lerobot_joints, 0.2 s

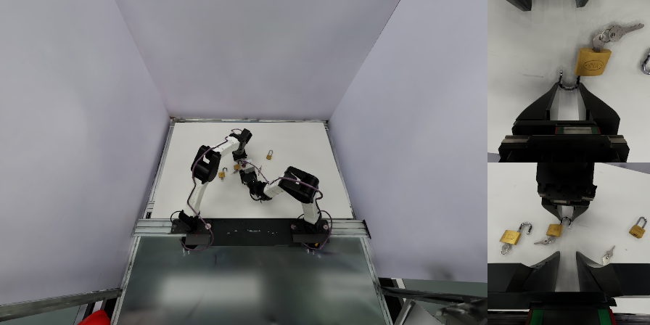R joints 58 115 44 42 37 16, 309 25 27, 88 29 -37, 32 -95 3, 34. L joints -32 131 103 -48 -13 -46, 412 65 20, 32 7 -94, -26 97 -1, 27. Camera -198 40 992, 52 0 -86, 0 -100 1
{"right_j1.pos": 58.4, "right_j2.pos": 114.9, "right_j3.pos": 43.9, "right_j4.pos": 42.1, "right_j5.pos": 37.2, "right_j6.pos": 15.6, "right_grip.pos": 41, "left_j1.pos": -32.2, "left_j2.pos": 131.4, "left_j3.pos": 103.0, "left_j4.pos": -48.0, "left_j5.pos": -13.0, "left_j6.pos": -46.0, "left_grip.pos": 32}

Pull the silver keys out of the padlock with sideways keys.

{"right_j1.pos": 58.9, "right_j2.pos": 117.1, "right_j3.pos": 46.2, "right_j4.pos": 46.3, "right_j5.pos": 37.2, "right_j6.pos": 14.4, "right_grip.pos": 39, "left_j1.pos": -33.0, "left_j2.pos": 133.5, "left_j3.pos": 106.8, "left_j4.pos": -51.3, "left_j5.pos": -14.9, "left_j6.pos": -50.5, "left_grip.pos": 0}
